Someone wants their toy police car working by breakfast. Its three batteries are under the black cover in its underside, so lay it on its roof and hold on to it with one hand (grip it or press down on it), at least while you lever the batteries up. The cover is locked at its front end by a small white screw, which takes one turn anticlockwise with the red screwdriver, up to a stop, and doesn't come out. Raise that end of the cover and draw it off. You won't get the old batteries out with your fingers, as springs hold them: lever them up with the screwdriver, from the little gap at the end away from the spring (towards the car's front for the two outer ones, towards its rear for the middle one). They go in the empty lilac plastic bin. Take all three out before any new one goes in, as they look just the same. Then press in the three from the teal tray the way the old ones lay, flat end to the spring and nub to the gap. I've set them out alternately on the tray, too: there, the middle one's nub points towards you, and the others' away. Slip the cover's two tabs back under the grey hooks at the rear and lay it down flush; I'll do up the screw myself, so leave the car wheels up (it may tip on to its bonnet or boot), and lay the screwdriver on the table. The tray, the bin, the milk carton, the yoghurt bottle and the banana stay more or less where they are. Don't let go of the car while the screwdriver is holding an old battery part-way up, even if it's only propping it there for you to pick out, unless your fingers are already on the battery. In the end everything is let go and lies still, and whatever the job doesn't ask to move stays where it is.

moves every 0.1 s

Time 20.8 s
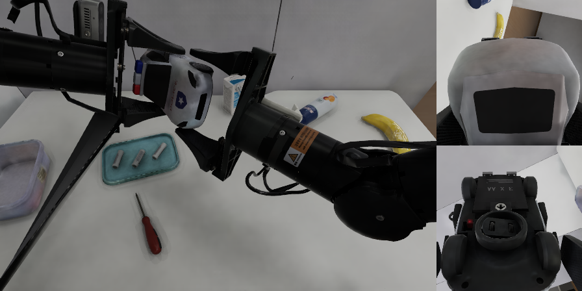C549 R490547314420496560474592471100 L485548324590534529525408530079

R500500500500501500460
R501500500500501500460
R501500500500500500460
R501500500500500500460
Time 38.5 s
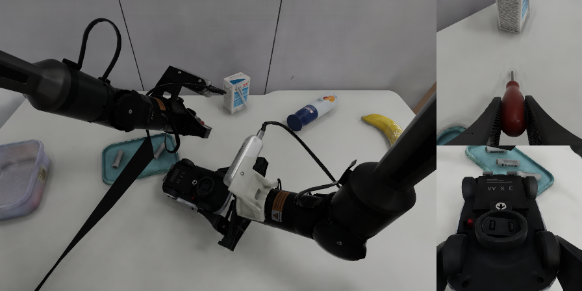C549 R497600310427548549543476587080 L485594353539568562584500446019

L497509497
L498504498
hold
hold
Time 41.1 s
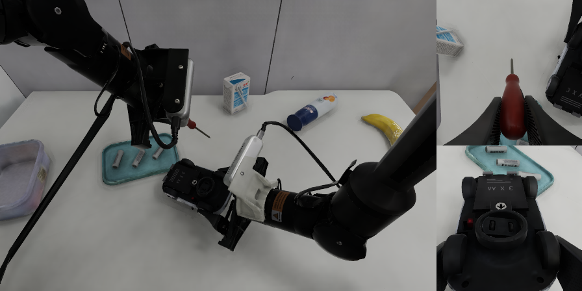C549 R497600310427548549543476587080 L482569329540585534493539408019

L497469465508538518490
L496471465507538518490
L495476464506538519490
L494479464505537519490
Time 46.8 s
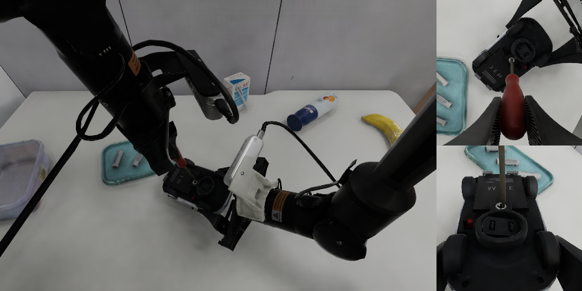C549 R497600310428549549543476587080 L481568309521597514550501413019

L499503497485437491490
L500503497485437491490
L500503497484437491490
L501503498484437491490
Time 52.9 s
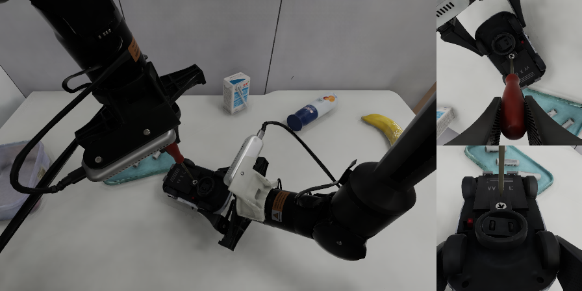C549 R497600310428549549543476587080 L481566310520597514417525450019

L499496499
L499497499
L500497499
L500498500
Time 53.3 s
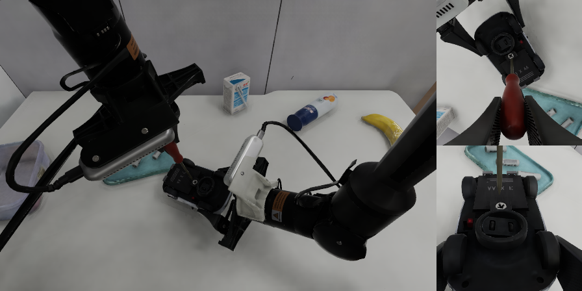C549 R497600310428549549543476587080 L481565310520597514417524450019

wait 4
L500502500
L501505501
L501507501
L501509501
L502511501
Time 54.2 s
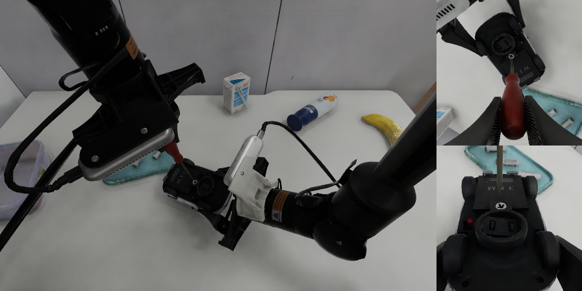C549 R497600310428549549543476587080 L481565310520597514417525450019

L502513502
L502514502
L503515502
L502513501
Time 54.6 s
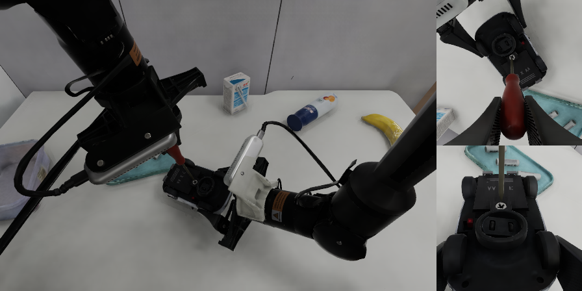C549 R497600310428549549543476587080 L482567310521597515417525451019

L501510501
L501509501
L501508501
L501508500
L501508500
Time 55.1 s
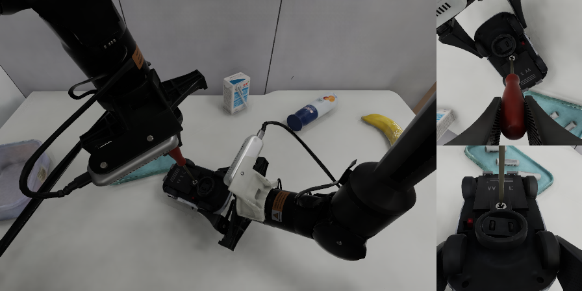C549 R497600310428549549543476587080 L482568310521597514417525450019

L500507500
L500504500
L500503500
L500502500
L500502500
L500502500
L500502500
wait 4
L499502499497489498490
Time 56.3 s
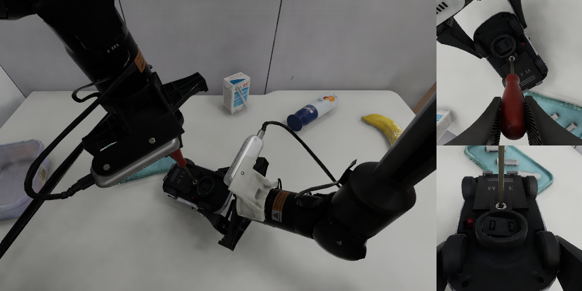C549 R497600310428549549543477587080 L482569310521597514417525450019

L499502499494478496490
L498502499491461494490
L498502498488450492490
L498502498486442491490
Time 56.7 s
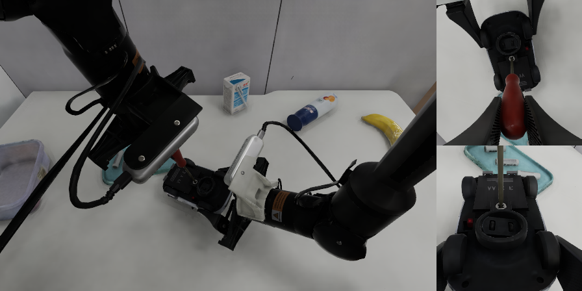C549 R497600310428549549544477587080 L481569310521597514446523419019

L498502498486438490490
L498502497485436490490
L499502497485436490490
L499502497485436490490
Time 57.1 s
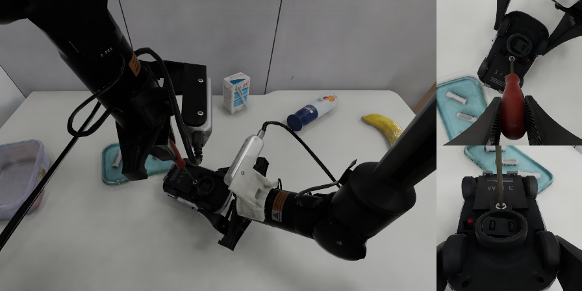C549 R497600310428549549544477587080 L481569309521597514515510402019

L500501497485436491490
L500501497485436491490
L500501498486436491490
L501501498486436491490
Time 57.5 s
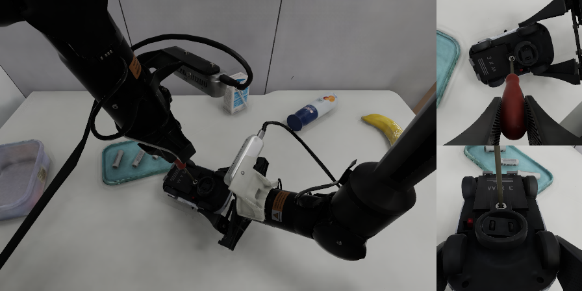C549 R497600310428549549544477587080 L481569309521597513577492437019

L501501498486436491490
L501501498486436491490
L501501499486436491490
L501501499486437491490
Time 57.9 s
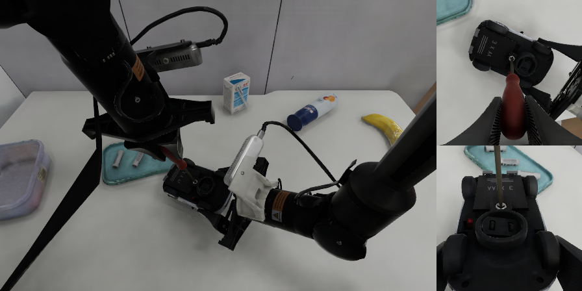C549 R497600310428549549543476587080 L482569308522597514597477506019

L501501500485437491490
L501501500486440492490
L501501501486443493490
L500501501488453495490
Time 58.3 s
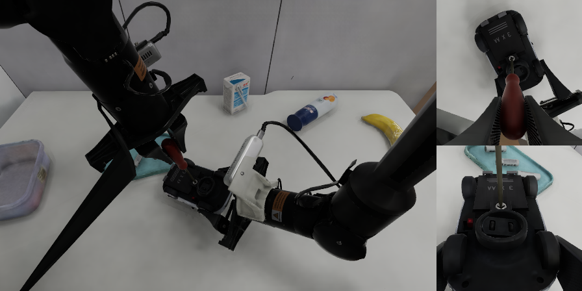C549 R497600310428549549543476587080 L483569308522596514569474568019

L500501500490461496490
L499501500494477498490
L499501500497489500490
L498499499499497501490
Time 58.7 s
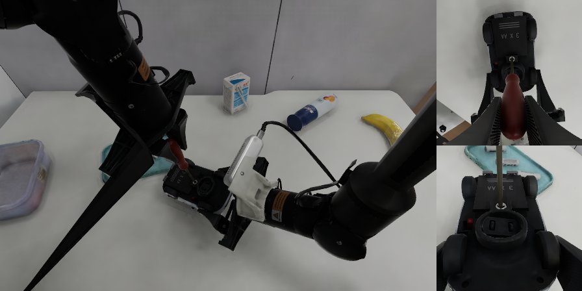C549 R497600310428549549543476587080 L483569308522596514547477585019

L498499499
L498499499
L498499499
L498499499
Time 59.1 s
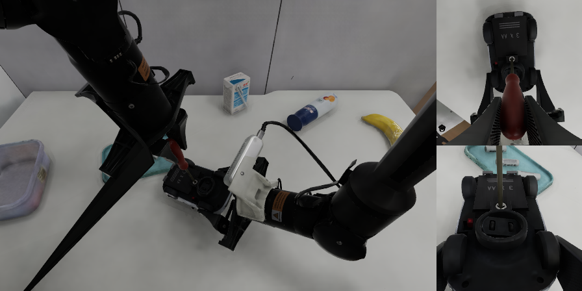C549 R497600310428549549543476587080 L483569308522596514547477585019

hold
hold
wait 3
L498495499
L497491498
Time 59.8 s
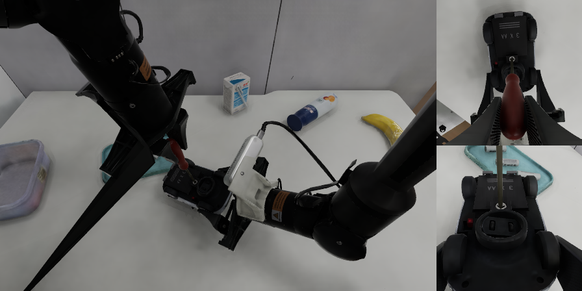C549 R497600310428549549543476587080 L483569308522597514547477585019

L496487497
L495484497
L496486497
L497488499
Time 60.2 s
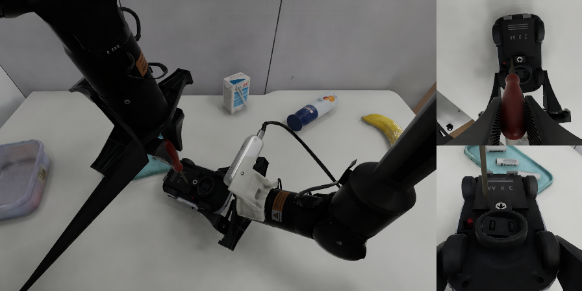C549 R497600310428549549543476587080 L481568306518598511548482586019

L501488502503500497490
L503488504504500496490
L503488504506511498490
L502489504509522499490
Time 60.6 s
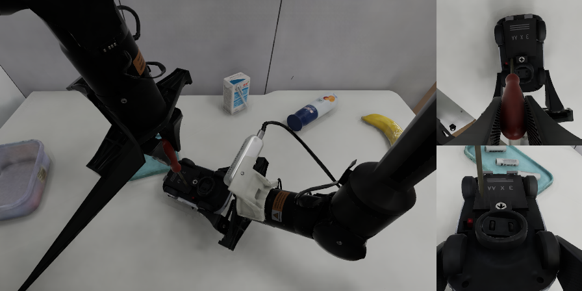C549 R497600310428549549543476587080 L481567306518598511552481583019

L501491503512539502490
L501493503513549504490
L500495502515558506490
L499496502516562507490
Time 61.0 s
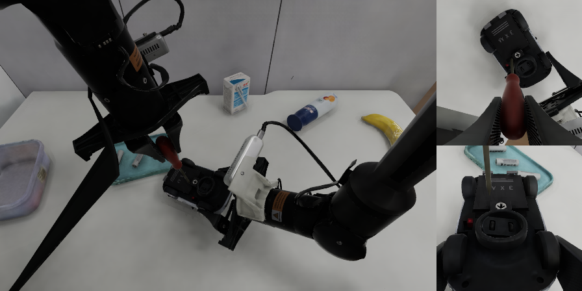C549 R497600310428549549543476587080 L481566306519597512588478541019

L498496503516564507490
L497497503516564507490
L497497504516564507490
L497497504516564507490
